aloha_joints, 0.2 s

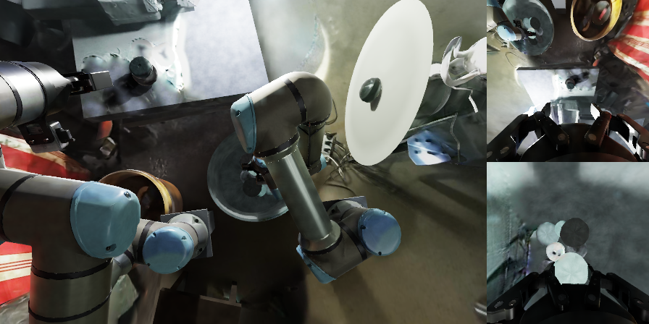R joints 111 -23 137 -204 -86 25, 239 1 189, -3 7 -100, 0 100 7, 67. L joints 73 -127 112 -104 -82 -14, 368 360 902, 49 3 -87, -5 100 0, 87. Camera 132 69 1369, 12 -1 -99, -8 -100 0
[1.278, -2.211, 1.946, -1.807, -1.438, -0.243, 1.00, 1.943, -0.410, 2.391, -3.560, -1.502, 0.436, 0.76]

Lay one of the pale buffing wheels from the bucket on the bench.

[1.278, -2.211, 1.946, -1.807, -1.438, -0.243, 1.00, 1.948, -0.638, 2.454, -3.398, -1.519, 0.407, 0.30]
